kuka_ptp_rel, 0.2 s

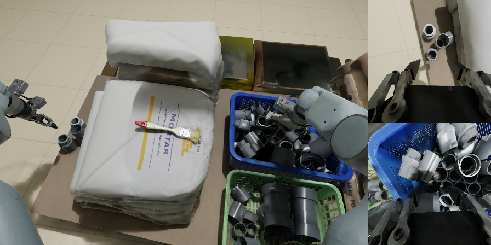R joints -130 -73 34 59 94 -8 -50, 614 -310 191, 7 13 -99, 92 -40 1, 63. L joints 129 49 -9 -46 -125 21 52, 529 649 218, 21 -4 -98, -18 -98 0, 67. Camera 110 -5 1036, 53 8 -84, 14 -99 0

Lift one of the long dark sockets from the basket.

R: PTP_REL {A1 -4.32, A2 0.94, A3 0.55, A4 -7.47, A5 -4.95, A6 8.44, A7 -4.77}
R: GRIP(62.5)
L: GRIP(67.8)
